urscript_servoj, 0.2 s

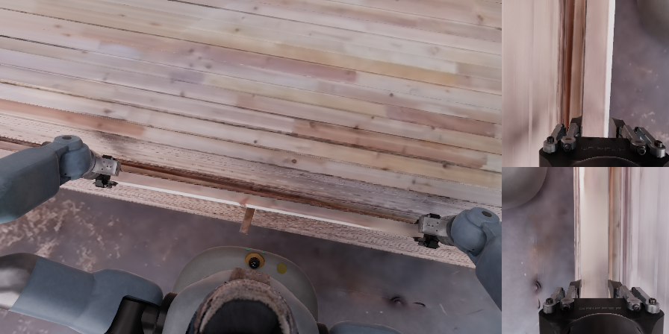R joints -71 -31 5 113 28 -7 -38, 313 -460 553, 8 0 -100, 100 0 8, 40. L joints 74 39 -3 -114 -35 4 31, 305 461 552, 8 0 -100, -100 -2 -8, 40. Camera 140 8 1628, 25 5 -97, 19 -98 0
servoj([-1.2362, -0.5405, 0.0815, 1.9720, 0.4880, -0.1229, -0.6562]) # right
rq_move(158) # right
servoj([1.2986, 0.6747, -0.0518, -1.9900, -0.6086, 0.0750, 0.5456]) # left
rq_move(158) # left

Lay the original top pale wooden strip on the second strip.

servoj([-1.2433, -0.5338, 0.0880, 1.9709, 0.4837, -0.1268, -0.6503]) # right
rq_move(255) # right
servoj([1.3040, 0.6684, -0.0555, -1.9870, -0.6060, 0.0777, 0.5390]) # left
rq_move(255) # left
